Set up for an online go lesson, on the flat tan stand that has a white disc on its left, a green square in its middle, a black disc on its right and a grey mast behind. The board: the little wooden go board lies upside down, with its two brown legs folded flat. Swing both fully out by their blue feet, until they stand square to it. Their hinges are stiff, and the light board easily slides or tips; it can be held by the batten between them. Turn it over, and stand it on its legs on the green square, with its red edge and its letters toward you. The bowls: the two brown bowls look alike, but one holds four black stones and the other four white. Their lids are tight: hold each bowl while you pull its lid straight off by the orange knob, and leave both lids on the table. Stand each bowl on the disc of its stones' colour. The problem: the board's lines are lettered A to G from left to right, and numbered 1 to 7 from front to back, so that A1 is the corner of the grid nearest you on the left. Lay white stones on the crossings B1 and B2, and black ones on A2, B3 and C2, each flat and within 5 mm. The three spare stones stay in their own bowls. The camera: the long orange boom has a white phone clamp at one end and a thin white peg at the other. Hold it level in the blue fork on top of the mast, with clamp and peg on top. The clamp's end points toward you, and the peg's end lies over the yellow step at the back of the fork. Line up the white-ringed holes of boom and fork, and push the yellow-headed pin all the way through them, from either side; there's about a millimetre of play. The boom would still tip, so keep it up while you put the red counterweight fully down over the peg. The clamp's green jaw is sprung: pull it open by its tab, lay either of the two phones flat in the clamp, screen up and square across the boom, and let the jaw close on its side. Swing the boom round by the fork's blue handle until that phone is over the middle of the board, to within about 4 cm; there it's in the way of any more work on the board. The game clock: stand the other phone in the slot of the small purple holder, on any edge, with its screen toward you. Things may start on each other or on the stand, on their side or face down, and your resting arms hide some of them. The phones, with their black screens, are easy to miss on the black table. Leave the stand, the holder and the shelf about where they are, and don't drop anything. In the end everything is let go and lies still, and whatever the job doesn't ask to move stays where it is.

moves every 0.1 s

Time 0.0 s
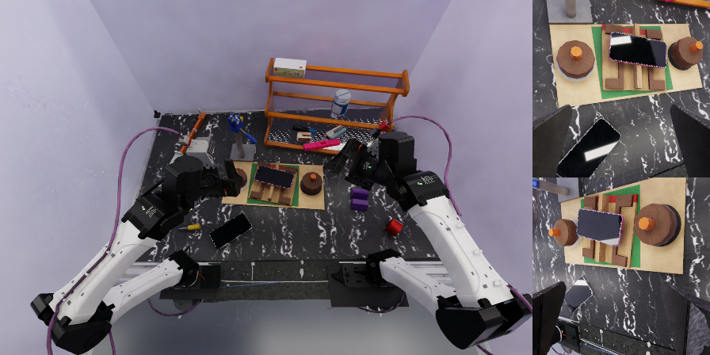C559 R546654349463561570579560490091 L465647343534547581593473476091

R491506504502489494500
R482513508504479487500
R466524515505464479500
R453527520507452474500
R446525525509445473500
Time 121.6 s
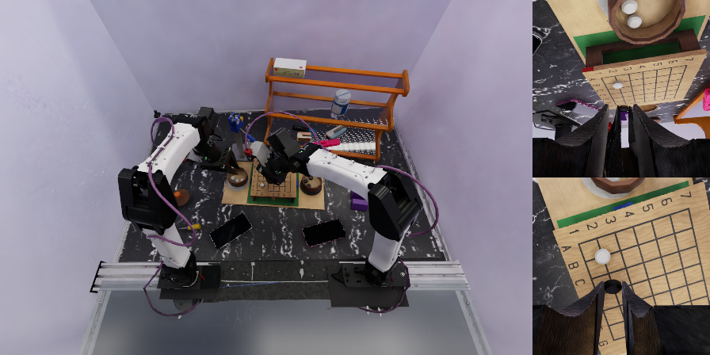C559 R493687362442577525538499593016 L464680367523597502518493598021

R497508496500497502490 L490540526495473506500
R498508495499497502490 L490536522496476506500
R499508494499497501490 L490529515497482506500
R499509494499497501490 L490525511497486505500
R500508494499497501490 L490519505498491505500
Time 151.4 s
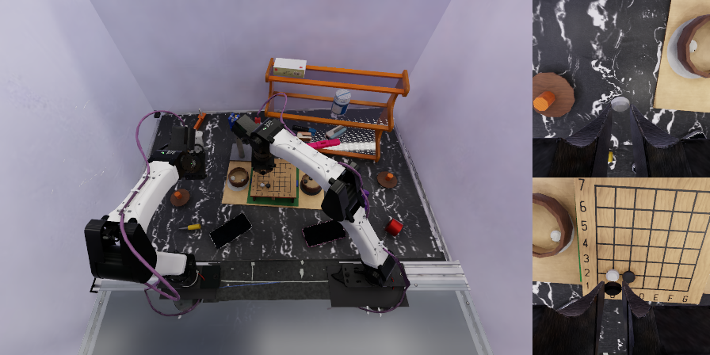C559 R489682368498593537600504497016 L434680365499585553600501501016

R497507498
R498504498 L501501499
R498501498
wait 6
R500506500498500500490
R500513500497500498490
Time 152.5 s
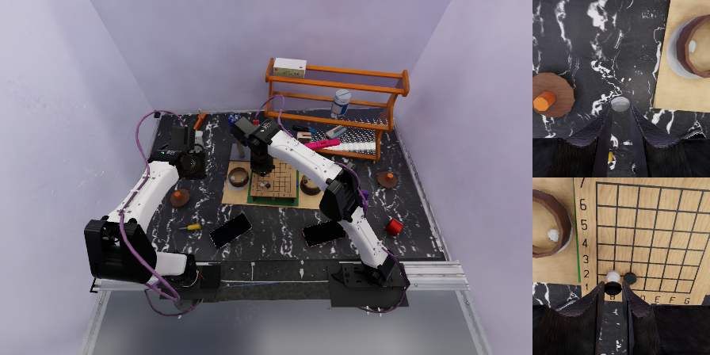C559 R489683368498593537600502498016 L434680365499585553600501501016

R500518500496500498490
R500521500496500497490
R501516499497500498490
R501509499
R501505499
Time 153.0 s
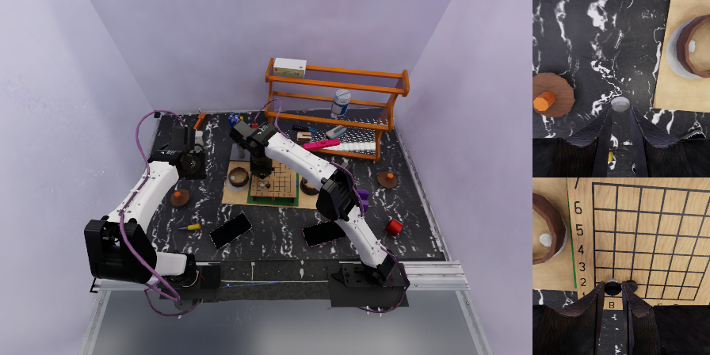C559 R489688368501594534600500498016 L434680365499585553600501501016

R501504499
R501504499
R501504499
R501504499
R500504500
R500503500
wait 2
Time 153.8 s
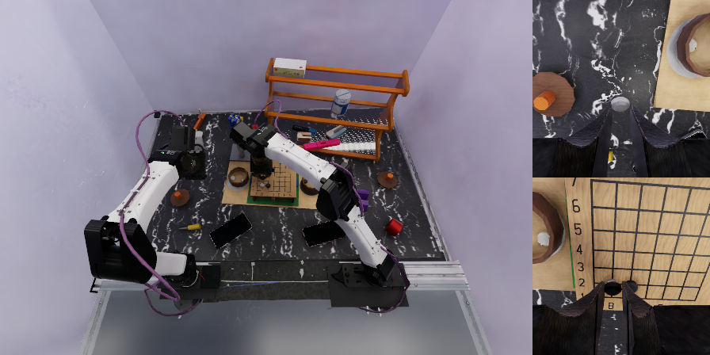C559 R489689367501594533600499498016 L434680365499585553600501500016

hold
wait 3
R500504506
R499510512
R499513510
R498514508
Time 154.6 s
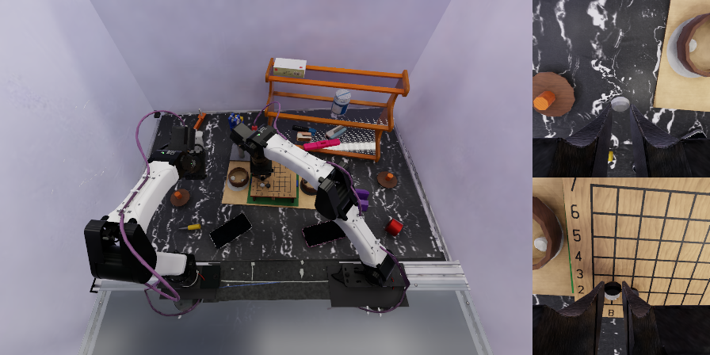C559 R489692369502595533600499499016 L434680365499585553600501500016

R498509504
R498507500
R499505497
R499499497
R500498498
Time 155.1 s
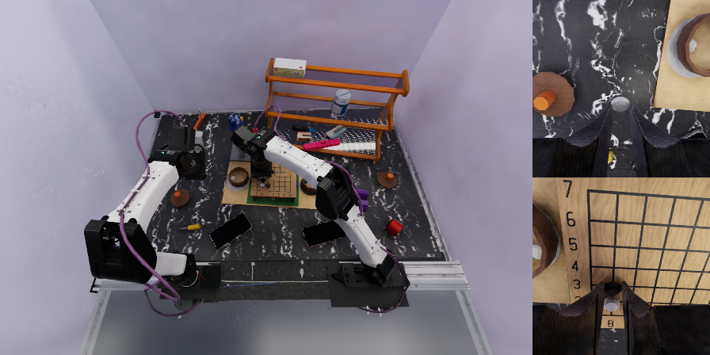C559 R489695369501594533600499499016 L434680365499585553600501500016

R500498498
R500499498
R500499498
R500499498
R500499498
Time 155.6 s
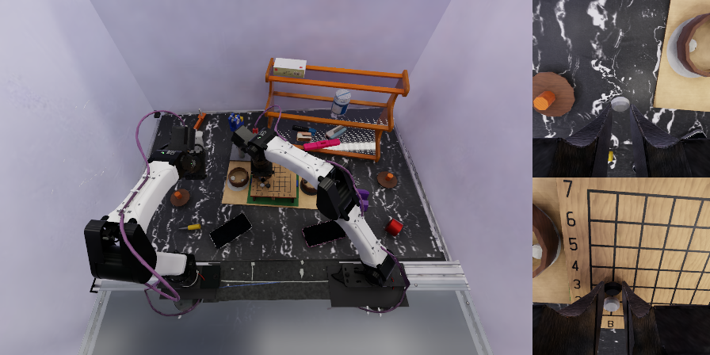C559 R489695369501594533600500499016 L434680365499585553600501500016

R500498498
R500499498
R500499498
R500499498
R500499498
R500499498
R500499498
R500498497
R500497497
R500497497
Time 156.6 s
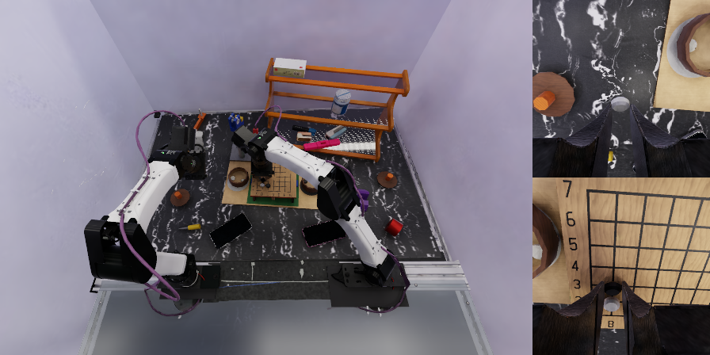C559 R489695369501594533600500498016 L434680365499585553600501500016

R500498497
R500498497
R500498497
R501498497
R501498497
R501498498
R501498500
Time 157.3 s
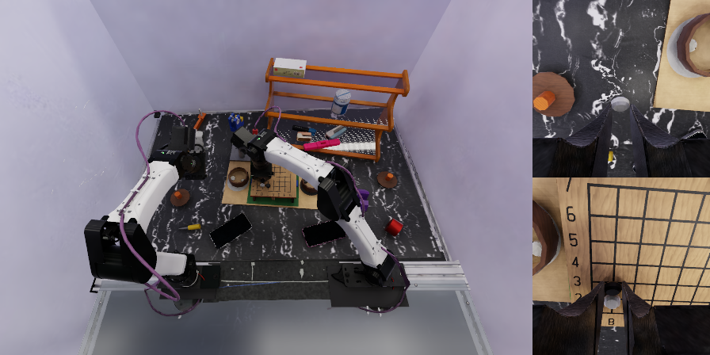C559 R489695368501594533600499498016 L434680365499585553600501500016

R501498500
R501498500
R501498500
R501498501
R501498501
R500498501
R500498501
R500498502
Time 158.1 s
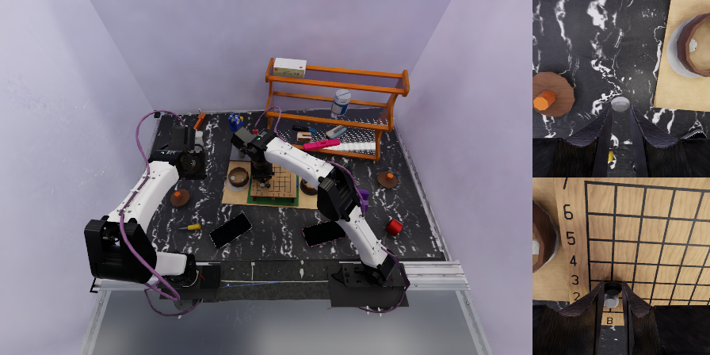C559 R489695367502594533600499498016 L434680365499585553600501500016

R499498502
R499498502
R499498502
R499498502500500500514
R499498502500500500506
R499498502
R498499503
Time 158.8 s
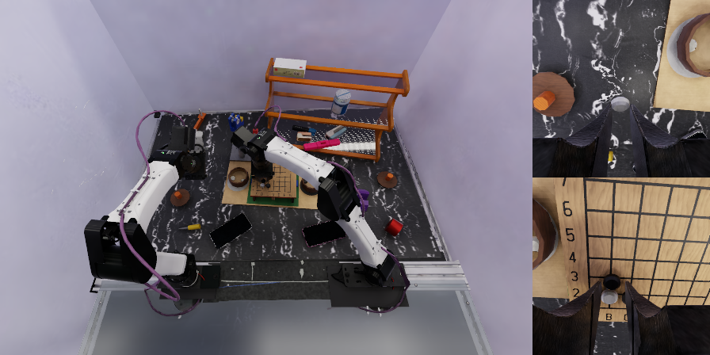C559 R489694367502595532600499498022 L434680365499585553600501500016

R498501503
R499503503
R499503502
R500505502
R500505501
R500505501
R500505501
R500495501501500501500
R500485501
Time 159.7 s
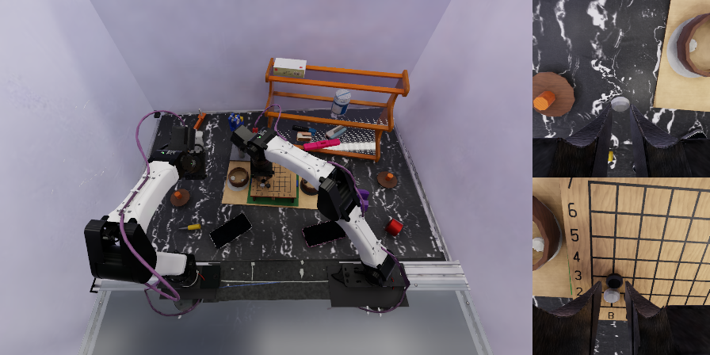C559 R489693368501594533600500498021 L434680365499585553600501500016

R500474501502500502500
R500465501503500503500
R507466499503500502500
R513468498503500501500
R520466499506500502500
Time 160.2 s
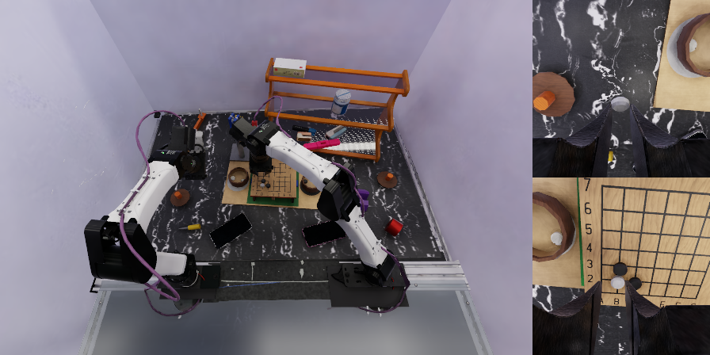C559 R488685369498593536600503498021 L434680365499585553600501500016

R523456502510499504500
R529457504512499504500
R528462508513499504500
R525480511512499501500 L514501498501501500490
R521495512510499499500 L529501496501502500490
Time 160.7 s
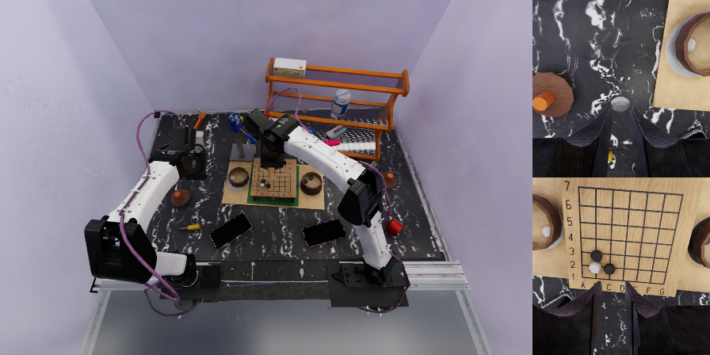C559 R498675368496590543600506498021 L436680365500585553600501498016

R524502514511499499500 L555502492501507499490
R529502516513498499500 L571503489501509499490
R542500518517498500500 L581504488501511499490
R550495522521498501500 L584504489501511499490
R557497522522499501500 L579501493502510499490
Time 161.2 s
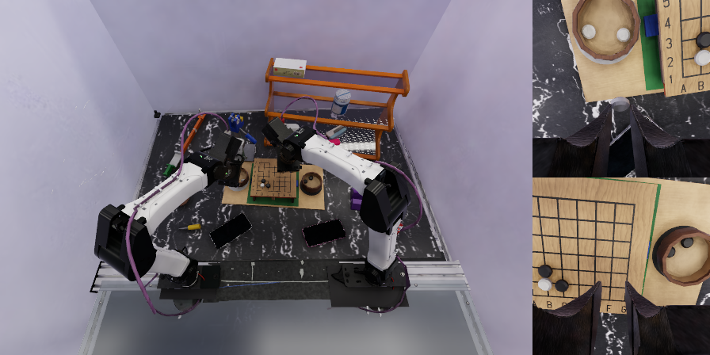C559 R511682369499588547600501500021 L464682359511586550597500477016

R559499522523499501500 L573499496503508499490
R552506519521499500500 L557501500504505498490
R545512515518499500500 L545505503504503498490
R532513511514499499500 L523513504503500499490
R525513506510499499500 L509518504502498500490
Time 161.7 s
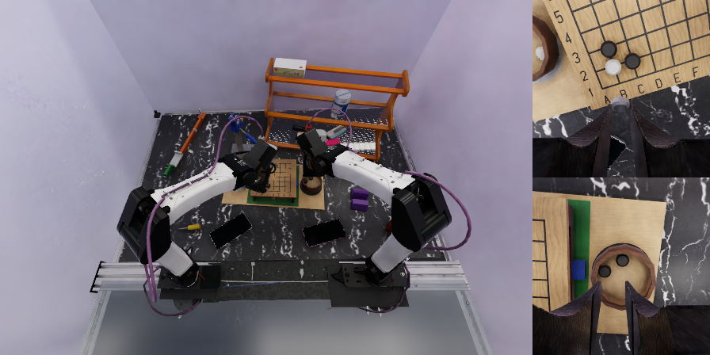C559 R534690371502581559600499498021 L488686355519586547593500463015

R513504506508499500500 L501513506503496499490
R507497506508499501500 L498510504502496500490
R502491506507499501500 L496509502501497500490
R502491505507500501500 L496507501501497501490
R503493502505500501500 L495507501501497501490
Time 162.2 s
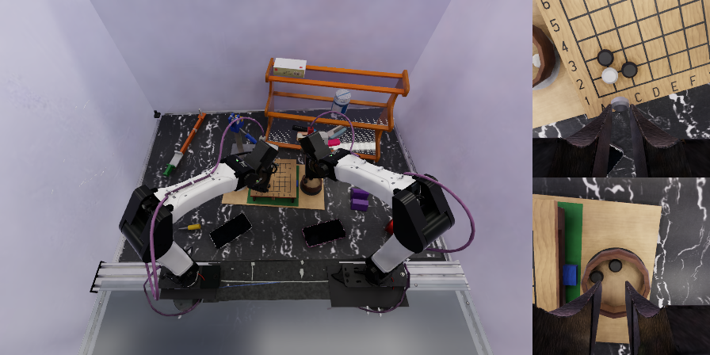C559 R535692372502579561600499499021 L489687356520585549593499463015

R503494502505500500500 L495508500501497501490
R503494502504500500500 L495507500
R502496502503500500500 L497504500
R502499502
R502502500 L500499501
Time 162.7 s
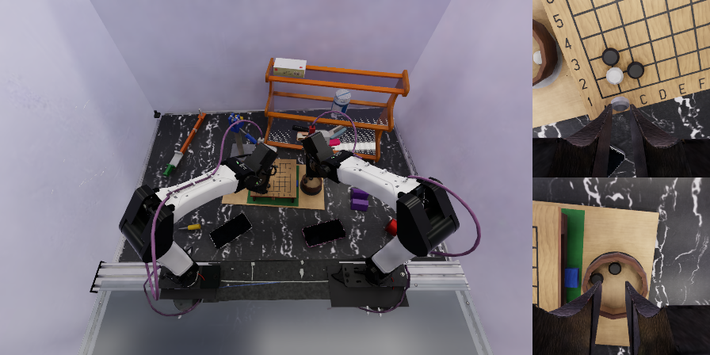C559 R536690373501576565600500499021 L488689356518585550594501466015

R501502499
hold
hold
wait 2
R498509502501499501500 L500502497
R495517506502497501500 L501504494500500499490
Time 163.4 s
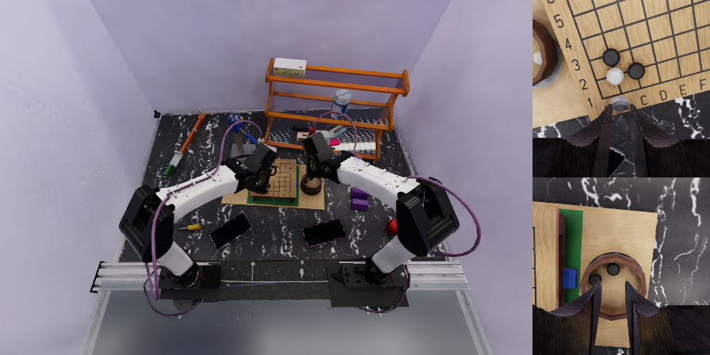C559 R536691373501576565600500499021 L487689356517585550594501466015

R496524506502498501500 L501507495
R495525506 L502507497
R496527506 L502504502
R497527505499499500500 L501503504501500499490
R497524504 L501501503
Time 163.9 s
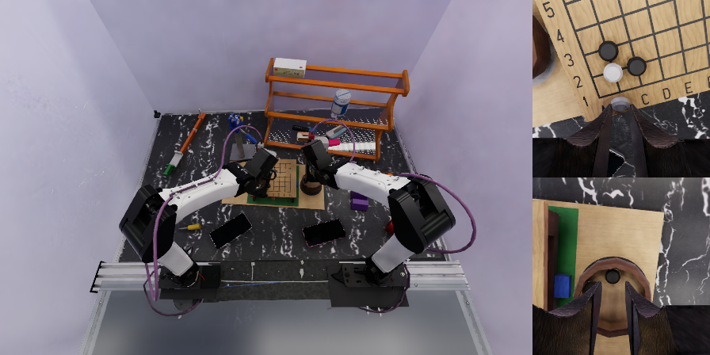C559 R536698374500575566600500500021 L487693355517585549594501466015

R497521504498499500500 L501500503
R498518502 L500501502
R499518500497499499500 L500501502
R499515499497499499500 L500501502
R499513499497499499500 L500501502
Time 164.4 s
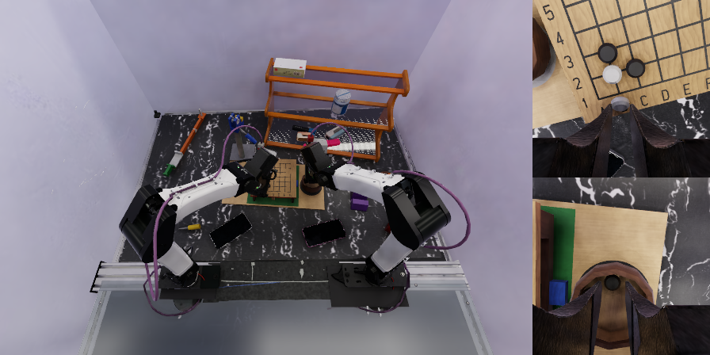C559 R536701374500575566600500500021 L488693355518585550594500466015

R499511499
R499511499
R499511499497499500500
R499511499
R499510499
R498506499
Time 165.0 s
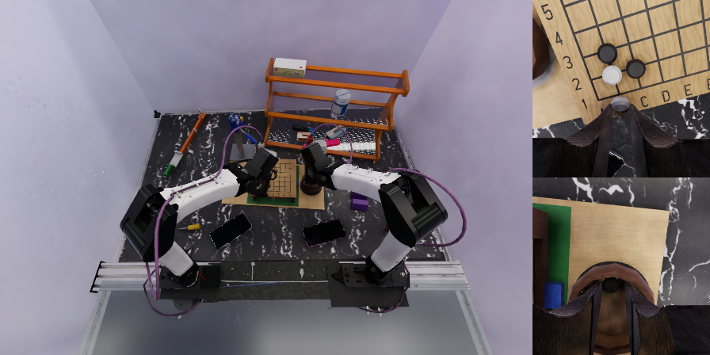C559 R536703374501576565600499500021 L488693355517585549594501466015

R498502499
R498500500
hold
hold
hold
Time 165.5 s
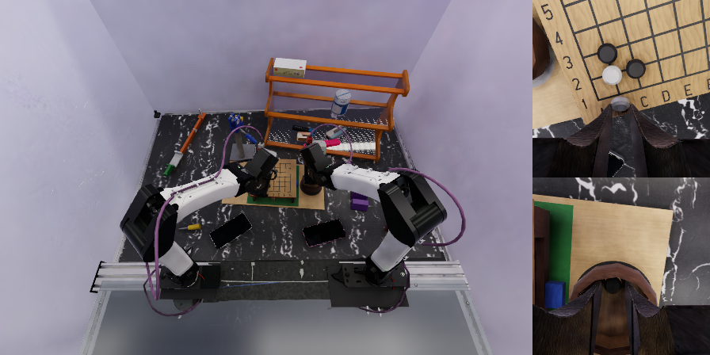C559 R536704374500576565600500501021 L488693355517585549594501466015

hold
R500500499500500500486 L501499500501500499514
R500500500500500500486 L501499500501500499507
R500500499500500500490 L500499500501500499505
R500500499500500500493
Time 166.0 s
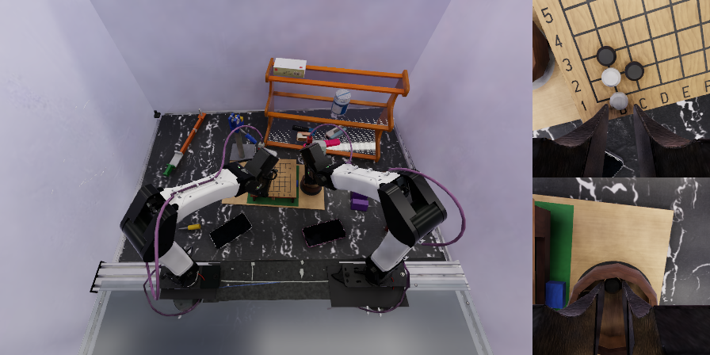C559 R536704374500576564600500501016 L488693355518585550594500466022

R500500499500500499493
R500500499500500500493 L499500498
L499500498
L498501498
L498500499
L498500499
hold
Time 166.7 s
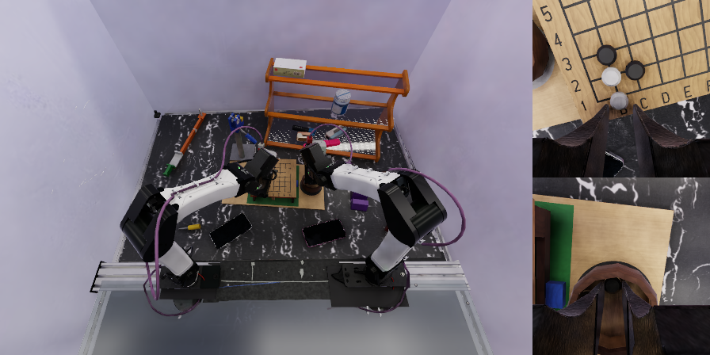C559 R536704374500576565600500501016 L488693355518585550594500466021

hold
R501488499 L500488499
R501476497 L500478499
R501463496 L499468500
R500451496 L499460501
R494441499502496501490 L487463504499498501500
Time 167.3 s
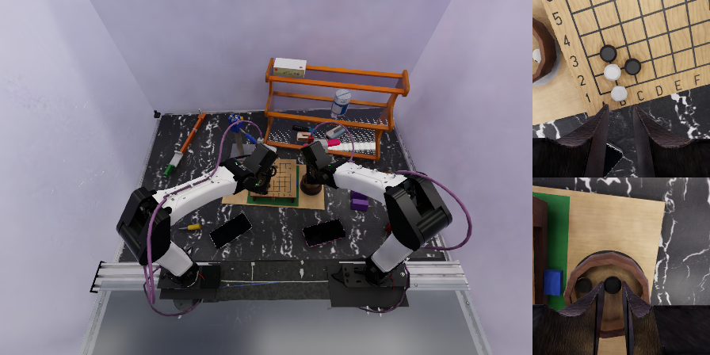C559 R537699372501578563600498501016 L488686356519584551594499466021

R489439498501492501490 L473471503498496502500
R471445491500473500490 L447485508497491503500
R454452485499455499490 L429492514497487502500
R438461480500441499490 L418497516498485501500
R430465479501434500490 L414504514497484502500
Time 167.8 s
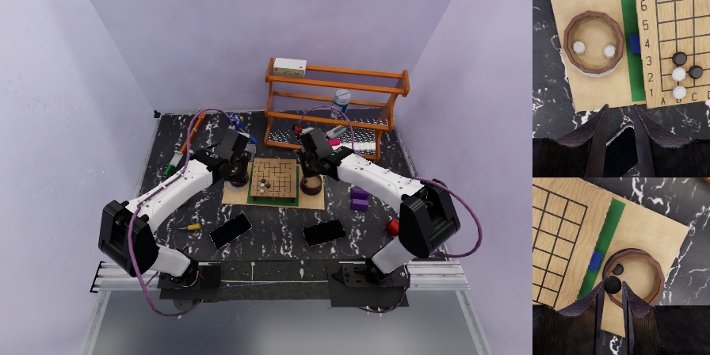C559 R526685370478578558593499536016 L466679362510583555599499483021

R429472479502433501490 L426506510496487502500
R429479479502432502490 L438506509496489501500
R431488477500432501490 L456506506496493501500
R433492473499432500490 L467505503497494500500
R434493474500434502490 L483504500497498500500
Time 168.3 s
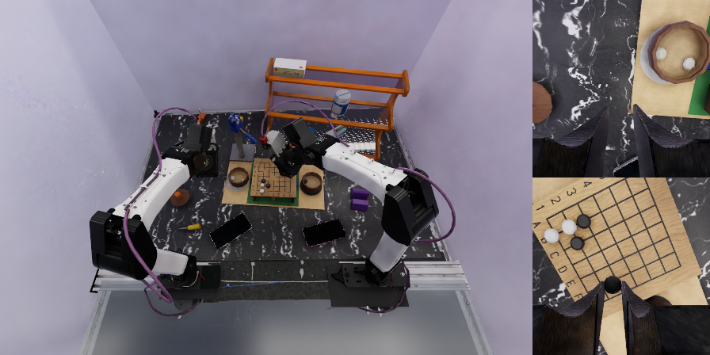C559 R505681366447578532550499586016 L444680367499584555600501500021

R434495474500435503490 L493504498
R443500477500445503490 L499503497
R451505481500454503490 L500503497
R466507483499468503490 L500503497
R475506488500478503490 L500503497
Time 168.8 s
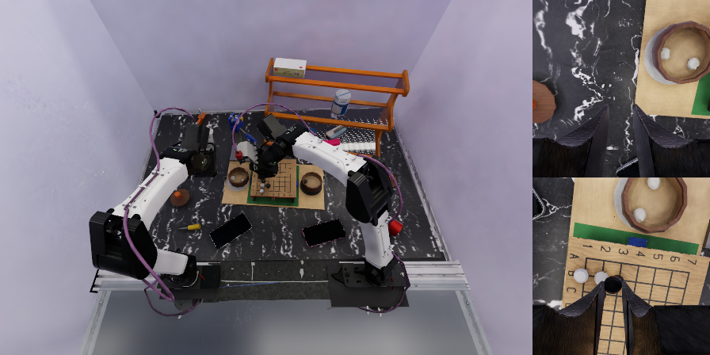C559 R484685364438578496491498600016 L442680367500584554600501500021

R485508489499487503490 L499503497
R489510490498492503490 L499502498
R491505490498494503490 L499502499
R491504490497495503490
R491502490497496503490
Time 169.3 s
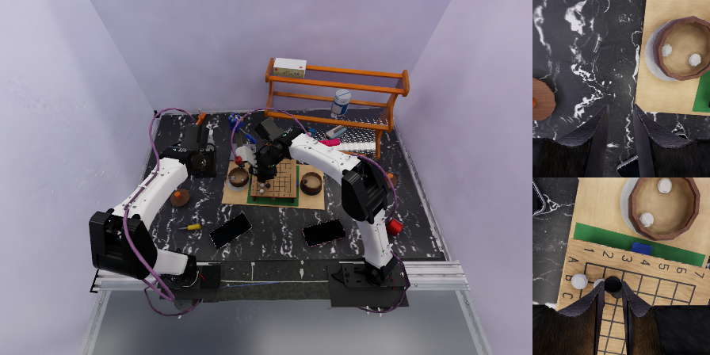C559 R484688363438578493486498599016 L442680366500585553600501499021

R491500491497496503490
R491500491497496503490
R491500491497496502490
R492500492498497502490
R494499494499497502490
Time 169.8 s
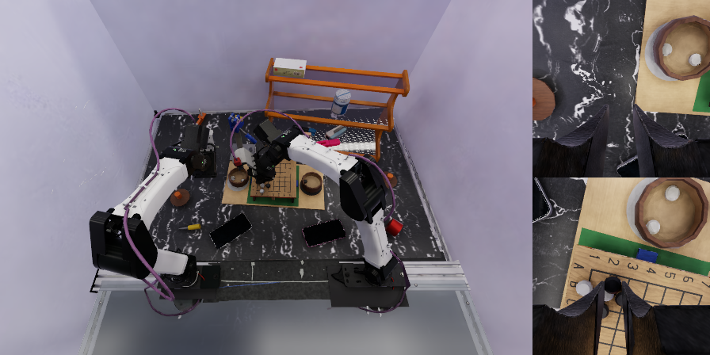C559 R482690361437577489483500599016 L442680366500585553600501499021

R496496497
R499496500
R500496502
R501497502
R500497502
R501497502
R501497502
R501497502
R501497502
R500497502
R500497502
R497500503
R493504505
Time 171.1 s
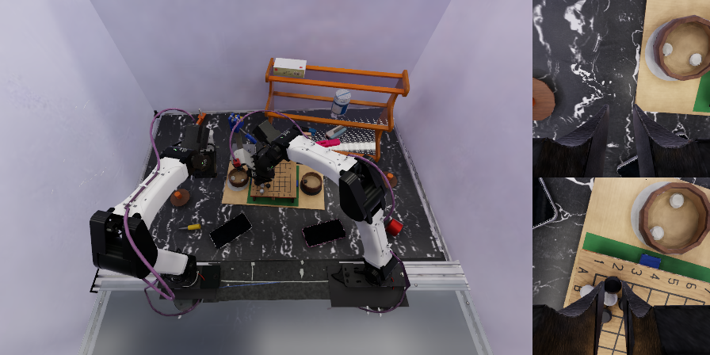C559 R481689361436576488481500598016 L442681366500585552600501499021

R493508505
R495511504
R497513502
R500516501
R504517498498501498490
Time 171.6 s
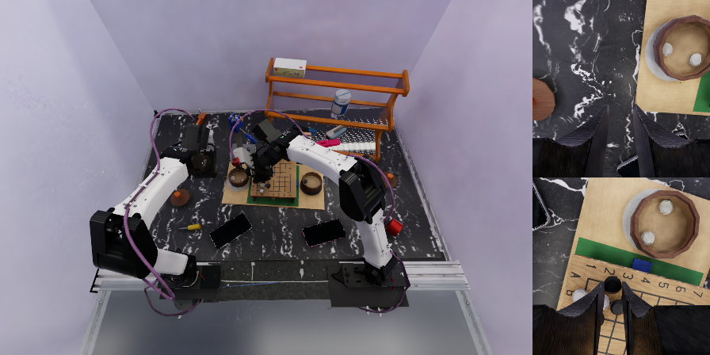C559 R480689362434575490482497598016 L442681366500585552600501499021

R507519497497501497490
R507517496497501497490
R505513498498501497490
R504510499498501498490
R504510499498501498490
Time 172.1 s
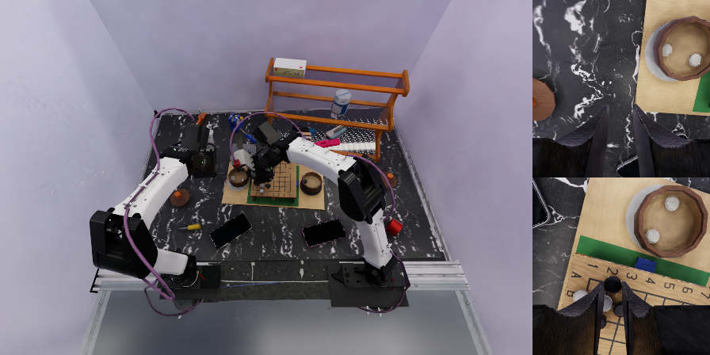C559 R480691362435575490481498598016 L442680366500585553600501499021

R504510499498501498490
R505510499498501498490
R504509499498501498490
R503508499
R502505499
R501505499
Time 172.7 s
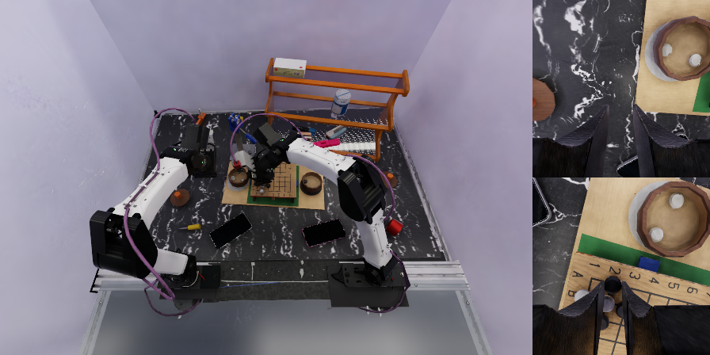C559 R481692361436576489481499598016 L442680366500585553600501499021

R501504499
R500503500
R501502501
R501502501
hold
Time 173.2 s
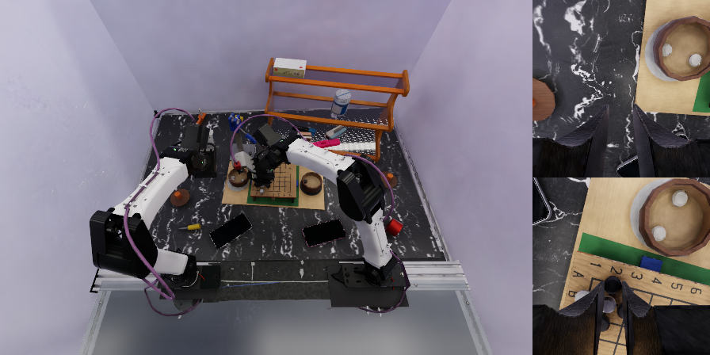C559 R481693361436576488481500598016 L442680366500585553600501499021

hold
hold
hold
R500500500500500499514
R500500500500500499506
hold
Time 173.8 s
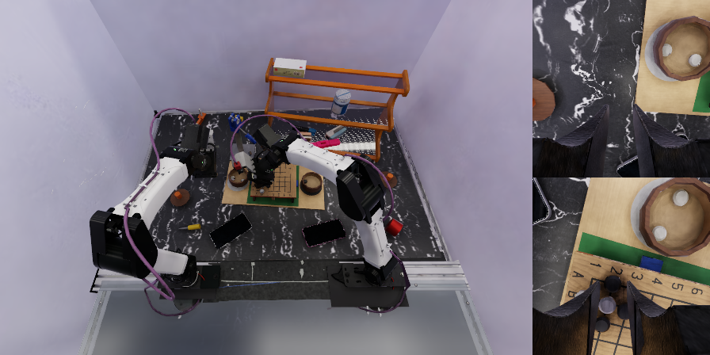C559 R481694361436576488482500598023 L442680366500585553600501499021

hold
R500497501
R500497501
R500497500
R499487500
R499476501
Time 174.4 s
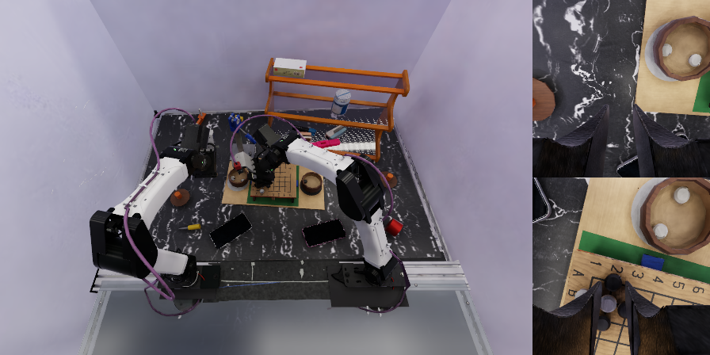C559 R481693361437577488482500598021 L442680366500585553600501499021

R499467501
R501464500
R513467496
R524469494498498499500
R536473496
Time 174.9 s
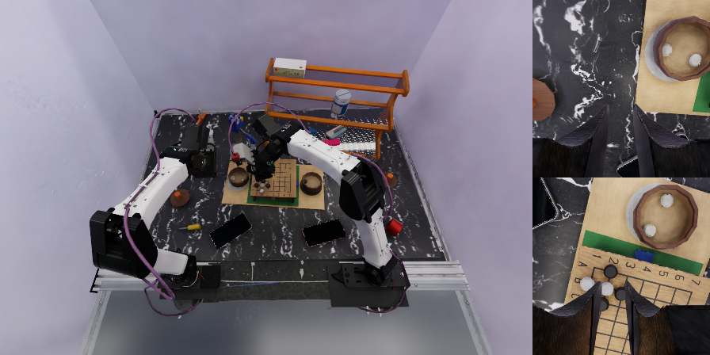C559 R483684362438578488482501598021 L442680366500585553600501499021

R543469501501497501500
R537466503503498504500
R529469501503498505500
R516477494502497505500
R507488489499496503500
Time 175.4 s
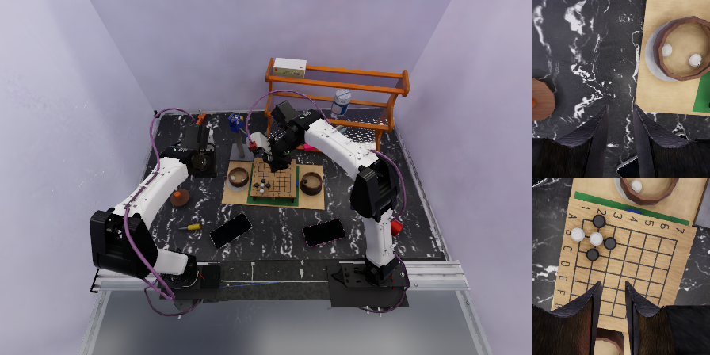C559 R496678367438578492486499599021 L442680366500585553600501499021

R502493486498496503500
R501492487499496503500
R500492489499496503500
R500492489499497503500
R500491490499497503500
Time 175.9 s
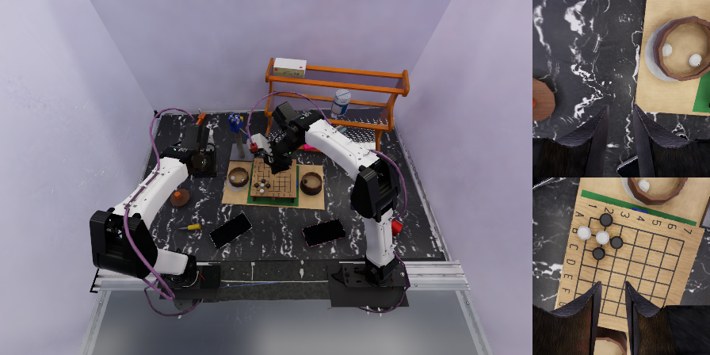C559 R496678366438578490484500599021 L442680366500585553600501499021

R500491493500498503500
R499493496
R499497498
hold
R499503501
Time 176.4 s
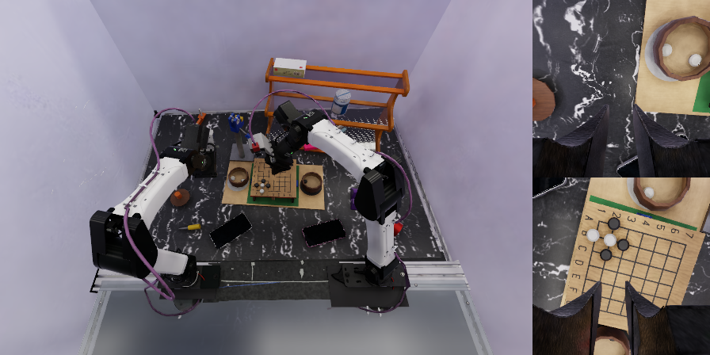C559 R496675364436576489482500598021 L442680366500585553600501499021

R499503502
R499503502
R499503502
R499503502
R499503502
R499503502
R499503502
R491500494502502502527 L489495507505505500521
R483497486503504506527 L478490514509509499521
R474501465502506508520 L454483522515512500516
R467496450503507510500 L437478525520513500500
